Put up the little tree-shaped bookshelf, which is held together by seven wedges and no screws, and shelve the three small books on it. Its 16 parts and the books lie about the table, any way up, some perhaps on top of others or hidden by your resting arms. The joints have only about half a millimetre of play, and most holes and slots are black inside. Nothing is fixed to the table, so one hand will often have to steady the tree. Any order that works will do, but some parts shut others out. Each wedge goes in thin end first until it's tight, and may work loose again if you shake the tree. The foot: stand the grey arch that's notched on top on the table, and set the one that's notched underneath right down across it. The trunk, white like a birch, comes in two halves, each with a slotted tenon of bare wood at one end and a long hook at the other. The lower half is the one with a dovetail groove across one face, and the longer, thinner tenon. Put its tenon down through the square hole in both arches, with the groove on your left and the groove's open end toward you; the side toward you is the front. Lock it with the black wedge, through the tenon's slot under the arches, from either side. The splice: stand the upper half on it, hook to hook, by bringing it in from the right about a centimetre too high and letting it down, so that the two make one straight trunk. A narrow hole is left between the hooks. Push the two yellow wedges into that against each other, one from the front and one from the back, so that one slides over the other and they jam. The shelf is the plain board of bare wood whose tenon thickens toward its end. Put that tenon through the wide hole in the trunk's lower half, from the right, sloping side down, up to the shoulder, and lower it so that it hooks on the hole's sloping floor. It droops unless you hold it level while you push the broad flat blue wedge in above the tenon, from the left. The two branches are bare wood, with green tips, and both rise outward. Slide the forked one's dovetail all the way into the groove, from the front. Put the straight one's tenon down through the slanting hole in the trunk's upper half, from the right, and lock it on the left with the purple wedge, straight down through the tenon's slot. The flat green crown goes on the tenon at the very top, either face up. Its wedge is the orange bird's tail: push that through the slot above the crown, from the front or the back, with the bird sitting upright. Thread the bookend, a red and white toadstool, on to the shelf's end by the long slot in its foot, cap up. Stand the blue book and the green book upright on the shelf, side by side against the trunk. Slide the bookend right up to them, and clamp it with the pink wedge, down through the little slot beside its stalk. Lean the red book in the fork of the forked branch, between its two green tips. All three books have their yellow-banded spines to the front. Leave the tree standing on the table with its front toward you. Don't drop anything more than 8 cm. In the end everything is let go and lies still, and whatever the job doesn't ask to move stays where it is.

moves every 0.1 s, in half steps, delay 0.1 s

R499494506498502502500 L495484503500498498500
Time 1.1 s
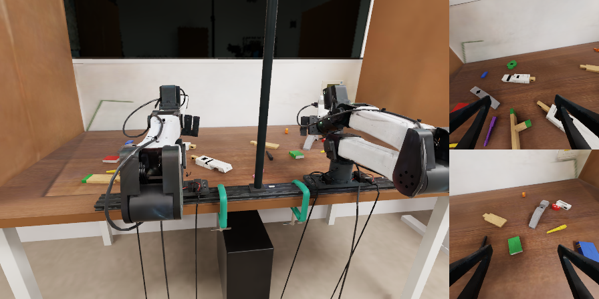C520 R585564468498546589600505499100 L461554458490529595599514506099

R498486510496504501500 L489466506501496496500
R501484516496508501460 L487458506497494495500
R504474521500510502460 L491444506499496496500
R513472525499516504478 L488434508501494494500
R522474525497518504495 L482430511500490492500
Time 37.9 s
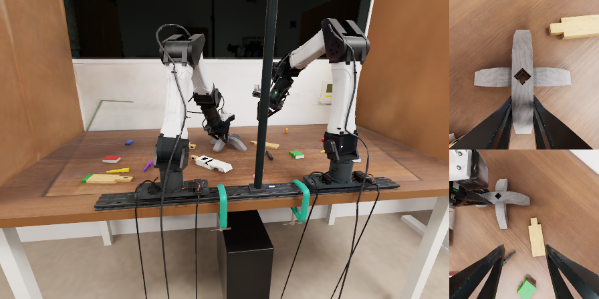C520 R541560503460587530560500580063 L501587502529586542581501442026

L489508494498502510490
L496506497499502504490
L502504500500502500490
hold
L502504500
L502504500
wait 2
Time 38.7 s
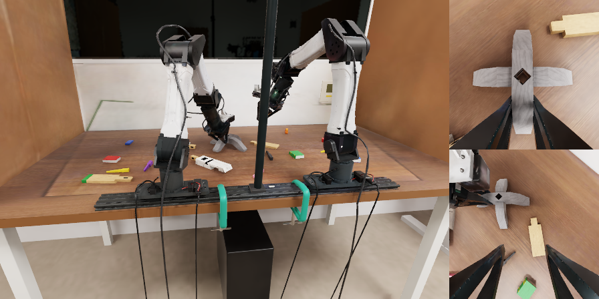C520 R541560503460587530560500580063 L501587502529586542581501442026

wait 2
L503506496500502502490
L503510494499504504490
L502512492499504506490
L501508494
L501506496
L501504496
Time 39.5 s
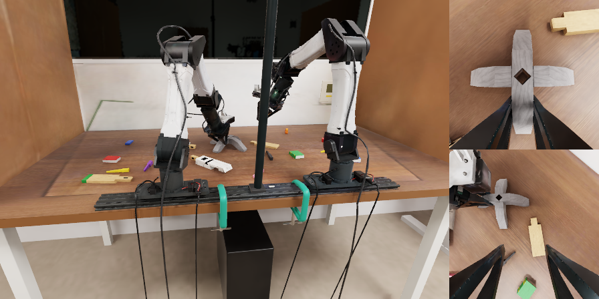C520 R541560503460587530560500580063 L501588502528587541581501442026

L501504496
L501504496
L501504496
L501504496
L501504496
L501504496
L501504496
L501504496
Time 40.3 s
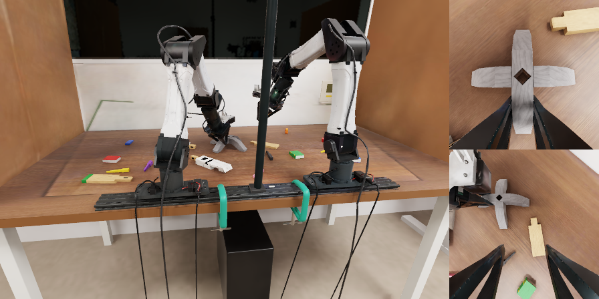C520 R541560503460587530560500580063 L501589502528587542581503441026

L501504496
L501504496
L491470523511496498490
L484438550521494496490
L485438548521494496538
L489440545519494496538
L492442543517494495521
L490442541517494495500
L490444539517494495500
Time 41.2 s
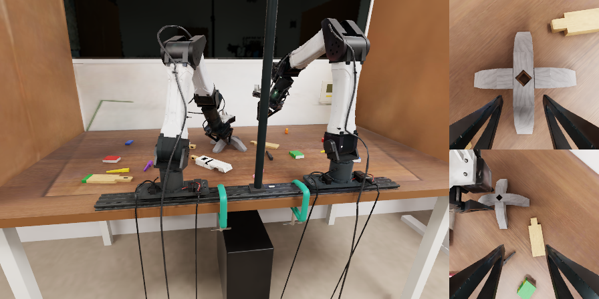C520 R541560503460587530560500580063 L501588503527586543580504441062

L491446537515494495500
L482440507509494496500
L475444471501496496500
L478460455494498497500
L474472444491508502511
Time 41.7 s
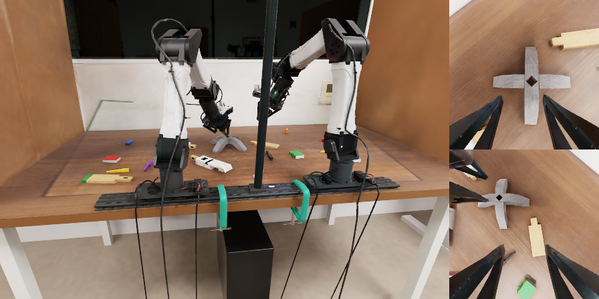C520 R541560503460587530560500580063 L498575504527582550582507444062

L468482437488516508511
L466492434489528514505
L469498441494538519500
L473514442493544523500
L473524442491546527500
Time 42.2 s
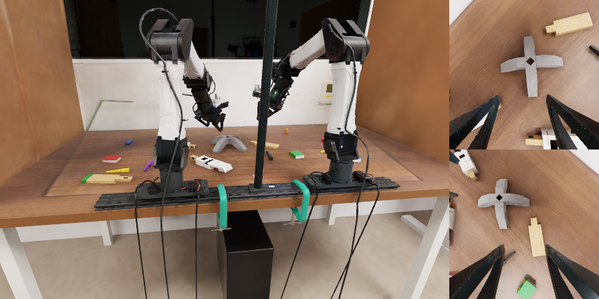C520 R541560503460587530560500580063 L491570496524587544575512434073

L479528441490548529500
L480530443492548529500
L487528451493542525500
L493528454492536521500
L496526458492532519500
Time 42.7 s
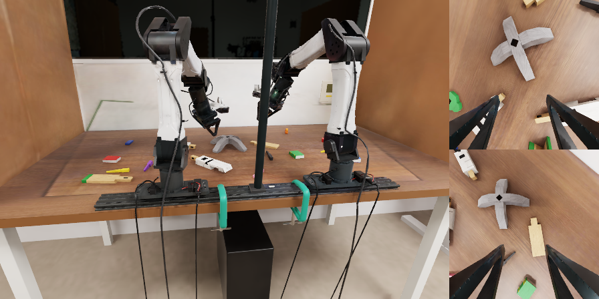C520 R541560503460587530560500580063 L487571487520591535551521417073

L498526457491528517500
L495528450490534520500
L495528444489540524500
L493526442489544526500
L493522442490546529500
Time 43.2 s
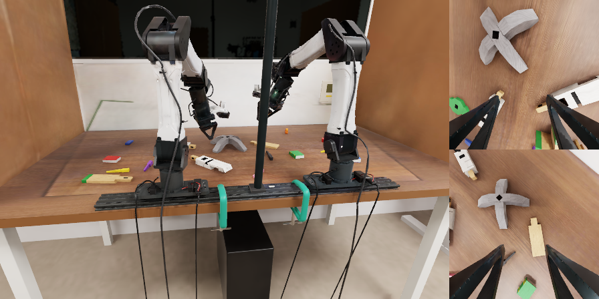C520 R541560503460587530560500580063 L485573481515594530531524408073

L493518442490546529500
L493518442490546531500
L493516442490546531500
L493516442490546531500
L493516444490546531500
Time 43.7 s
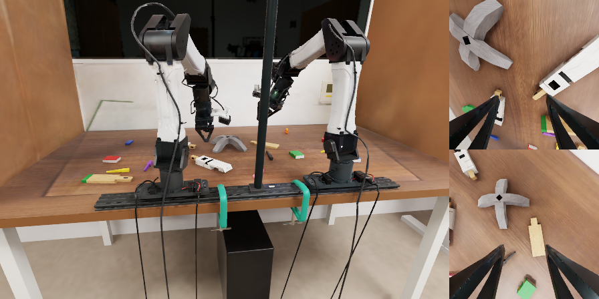C520 R541560503460587530560500580063 L484573473506597524500524403073

L493514444490546531500
L495516444488546530500
L495516444488546532500
L497516444488546532500
L496516446488546532500
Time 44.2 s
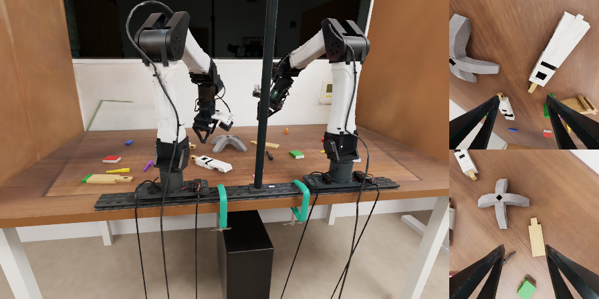C520 R541560503460587530560500580063 L484572465496597522468520407073

L495520450486544532500
L495524454486544532500
L490536466487534526500
L487544475488522518500
L482546478489514514500
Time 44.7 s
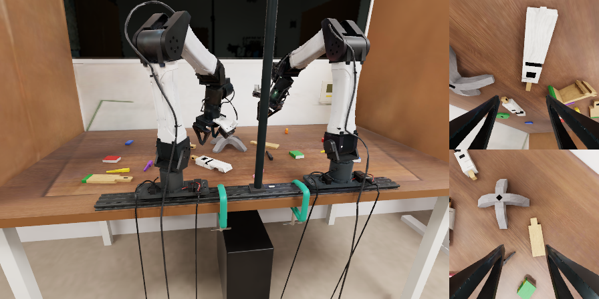C520 R541560503460587530560500580063 L484573460486597522443510418073

L487546481489510512500
L487544481488508512500
L487544481488506510500
L489544482488506508500
L488544479488506508500
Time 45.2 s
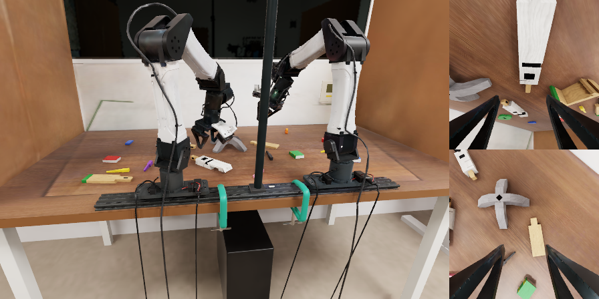C520 R541560503460587530560500580063 L483577460484596523439508422073

L488540479486504508500
L488534477486502508500
L490530480488502508500
L492526480491500506500
L492526480491500506500
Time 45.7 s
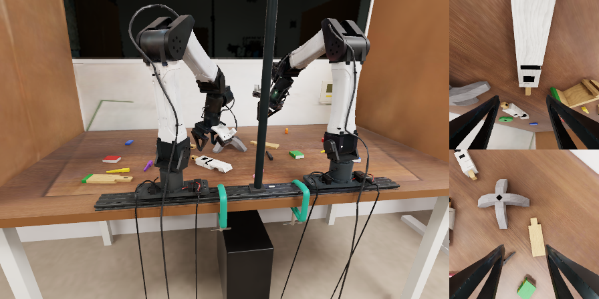C520 R541560503460587530560500580063 L483579460483596522437507423073

L492526480489500506500
L493522484491500504500
L496512489
L497504493
hold
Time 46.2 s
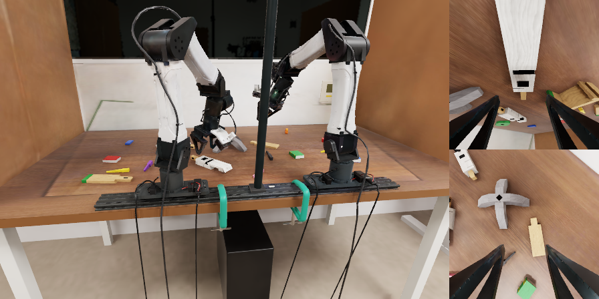C520 R541560503460587530560500580063 L482582458481597518437502423073

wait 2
L495520505
L490536508498498498500
L489540504
L489534502
L493530503
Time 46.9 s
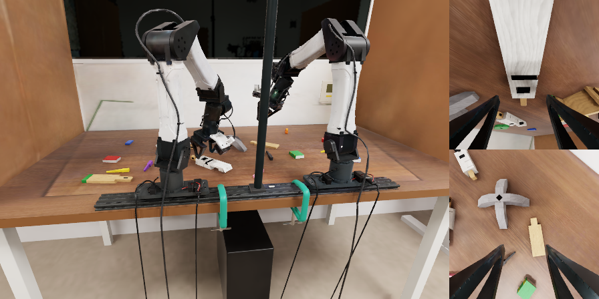C520 R541560503460587530560500580063 L481587459481596518437502422073

L493526503
L494520501
L496516501
L495516503
L495518503
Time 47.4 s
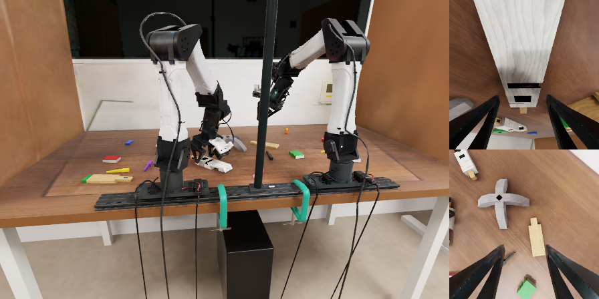C520 R541560503460587530560500580063 L480591459481596518437502422073

L496516501
L496514501
L496512501
L498508502
L498506500
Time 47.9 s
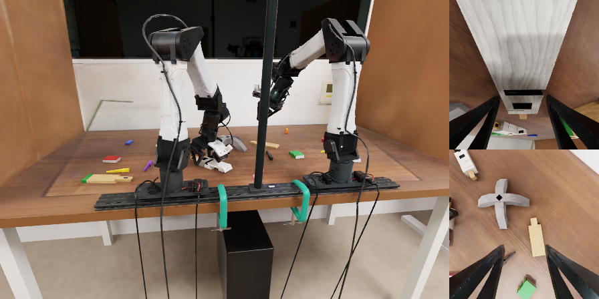C520 R541560503460587530560500580063 L479594460481596518437502422073

hold
hold
hold
L500502502498498498460
L500502500498500498460
L502500500498500498481
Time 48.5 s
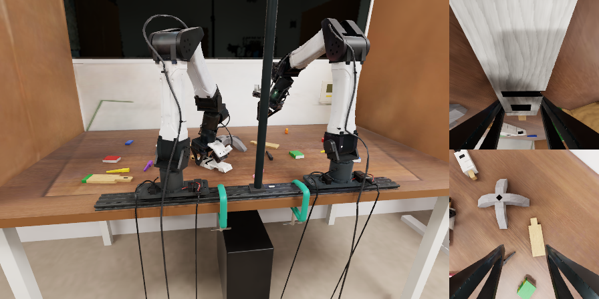C520 R541560503460587530560500580063 L479595460480597517437501422048

L502500500498500498489
L502500500500500498489
L504500501500500500489
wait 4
L506464511505500497490
L508428522509500496490
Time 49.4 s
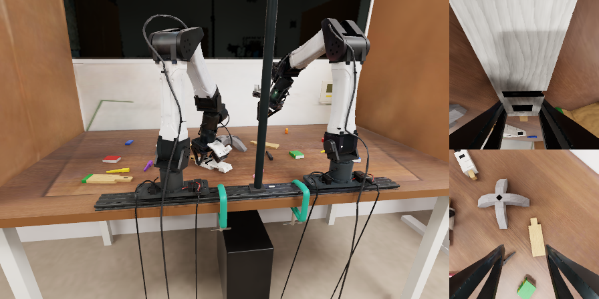C520 R541560503460587530560500580063 L479595459481597517437501422044

L508412532509496485490
L506410542511492474490
L504436542501488464490
L507458538494488458490
L518464544493488452490
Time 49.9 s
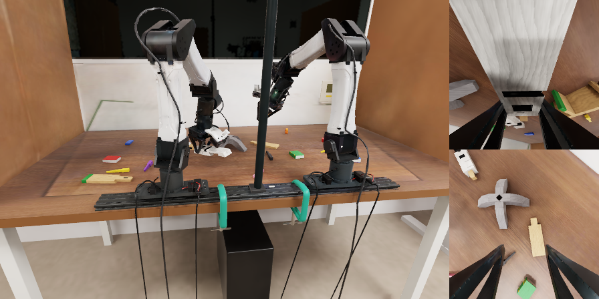C520 R541560503460587530560500580063 L478583464490598515443506418044

L524466545492488449490
L531462549492488447490
L535458552492488446490
L539460552492488446490
L539462550493486444490
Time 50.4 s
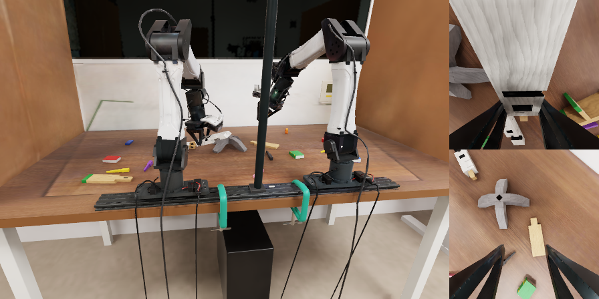C520 R541560503460587530560500580063 L480578473517598507457514411044

L543460549493484444490
L543456549493484444490
L547454552493484444490
L547452552493480444490
L549446552491478443490
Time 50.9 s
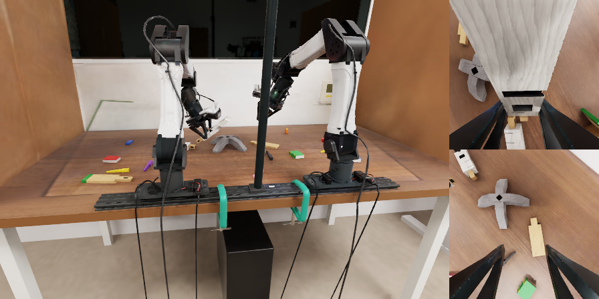C520 R541560503460587530560500580063 L486574482546589503471518406044

L549440552491478443490
L550436557491478443490
L550436557489478443490
L553434553487478440490
L555434551487478440490
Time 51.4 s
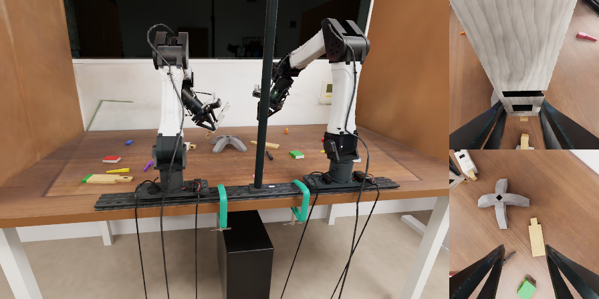C520 R541560503460587530560500580063 L494567493570571505488519402044

L556432550487478440490
L553432551487478442490
L541442532486486455490
L538446526484486456490
L539450528488488457490
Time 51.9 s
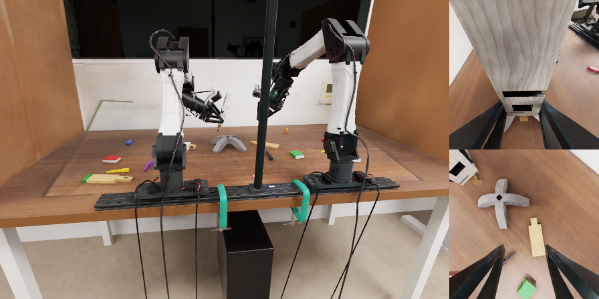C520 R541560503460587530560500580063 L501561502586549512506514401044

L539458518484490458490
L535482497476494465490
L529496487477496471490
L523502486480498478490
L521502486481500480490
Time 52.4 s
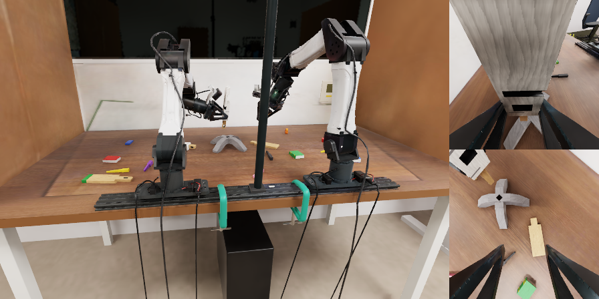C520 R541560503460587530560500580063 L505558508592534519515512402044

L520500490485502483490
L520504490487502483490
L520508490489502484490
L517502485487502485490
L515498485486502489490
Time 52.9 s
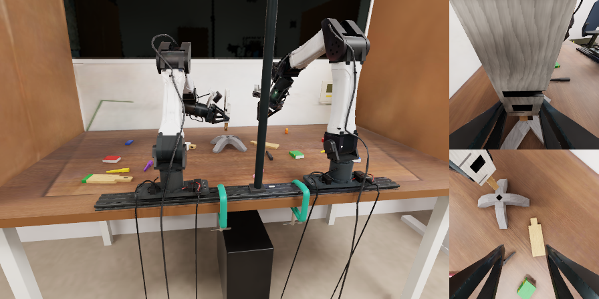C520 R541560503460587530560500580063 L507560509594529520518509402044

L513492486489504492490
L512490488493504493490
L512490488495504493490
L512490488495504493490
L510490490497504493490
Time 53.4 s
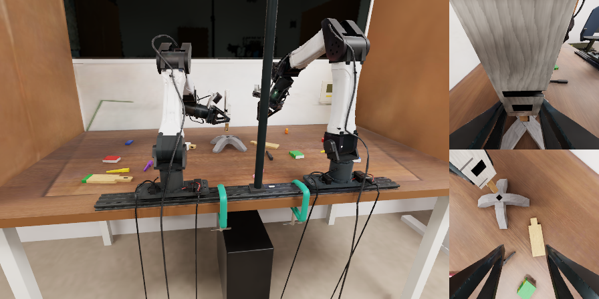C520 R541560503460587530560500580063 L508561508594527518518503402044

L505490495
L502492498
L502494498
L500496500
hold
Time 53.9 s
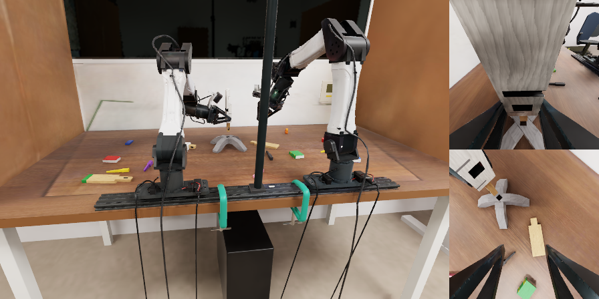C520 R541560503460587530560500580063 L508560507595525517517502402044

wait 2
L497506504
L493512505
L493516505
L493518505
L493522507
L491528506
L493532507
L493528507
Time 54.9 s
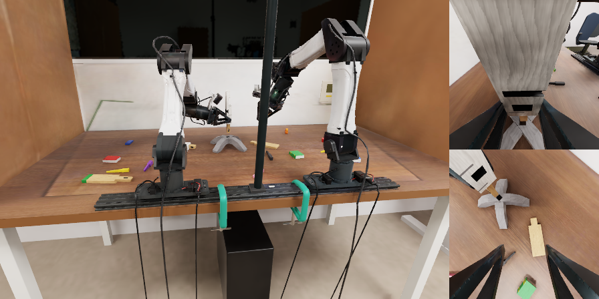C520 R541560503460587530560500580063 L508561507595525517517502401044

L493524507
L493520505
L493516505
L493514505
L491514504
L493514505
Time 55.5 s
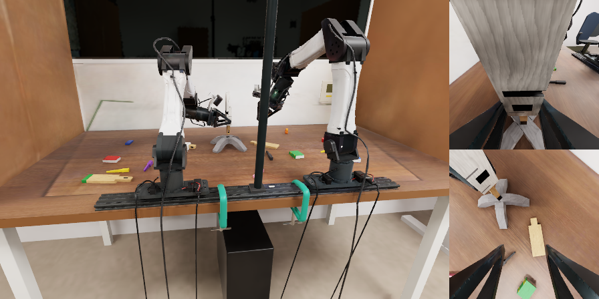C520 R541560503460587530560500580063 L508563507595525517517502401044

L495512503
L495506503
L495502503
L495500503
L495500503
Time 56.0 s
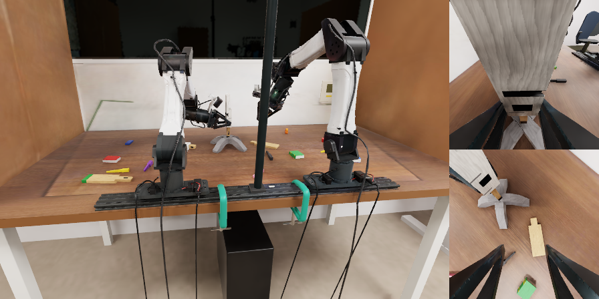C520 R541560503460587530560500580063 L508565507595525516516502401044

L497498504
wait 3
L500502502
L500504502
L500508502
L500508502
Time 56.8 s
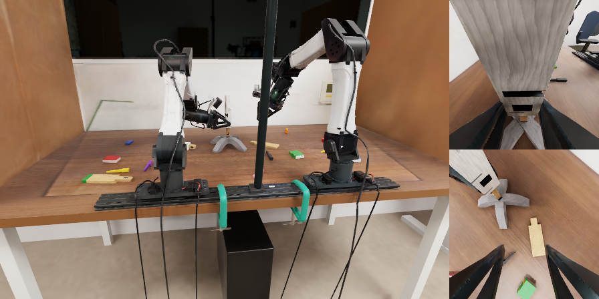C520 R541560503460587530560500580063 L508565507595525517516502401044

L500510502
L500510500
L500512498
L500512498
L500510498
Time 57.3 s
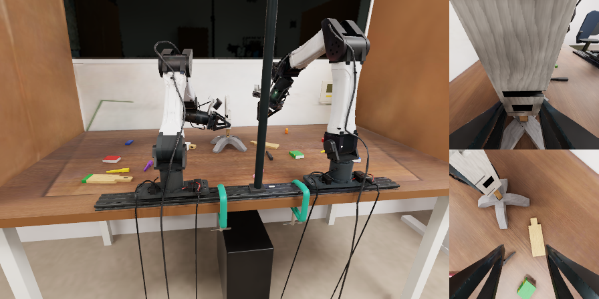C520 R541560503460587530560500580063 L508567508595525517516503401044

L500510498
L498510498
L501510496
L500508498
L498508498
L499508496
L499508496
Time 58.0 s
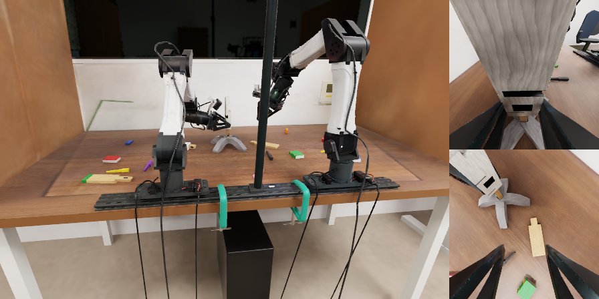C520 R541560503460587530560500580063 L508567508596524517516504401044

L499508496
L500506498
L500504500
L500504500
hold
L500508500
L500514500
L500518500
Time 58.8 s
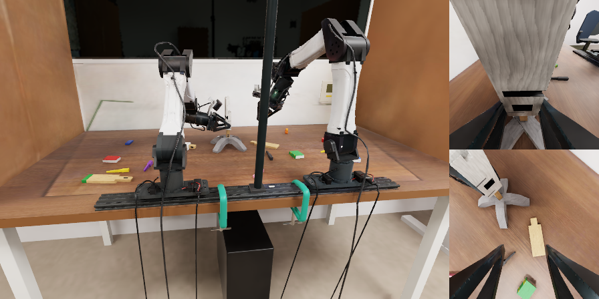C520 R541560503460587530560500580063 L508568508595525517516503401044

L502518500
L504516499
L508514500498500502490
L508514500
L506514501
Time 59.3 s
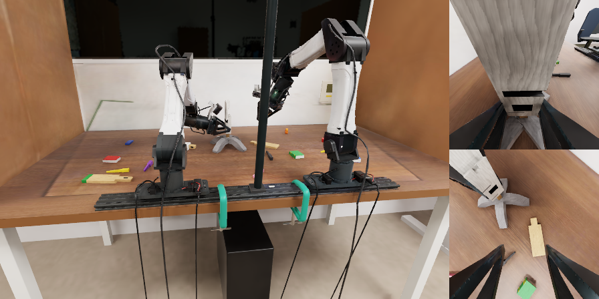C520 R541560503460587530560500580063 L508572508595526517517503401044

L504514501
L504512501
L506512501
L506510499
L506512499
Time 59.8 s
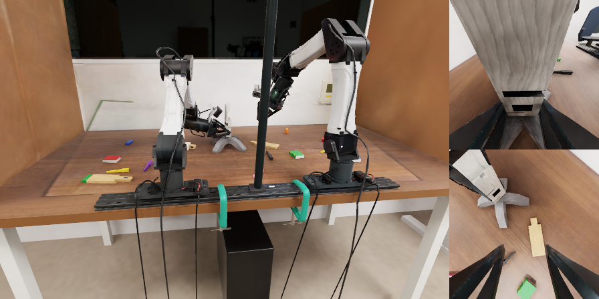C520 R541560503460587530560500580063 L508576508595527517517503402044

L506512499
L506510501
L506506499
L504506499
L504506499
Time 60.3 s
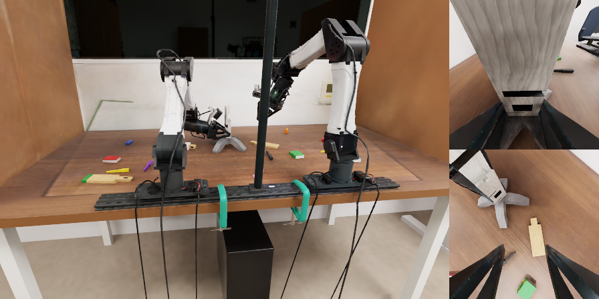C520 R541560503460587530560500580063 L508577508595526518517503402044

L504506499
L506506499
L506506499
L504506499
L504506499
L504506499
L504504499
L504504499
